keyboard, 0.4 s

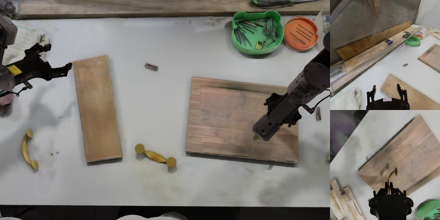R 262 794 190, -12 98 -17, -69 4 73, 8. L -294 718 330, 53 59 60, 74 2 -67, 71. Camera 866, -3 97 26, 100 3 0

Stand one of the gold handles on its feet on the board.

R> d8 r2 s1 k4 e15 l3 x8
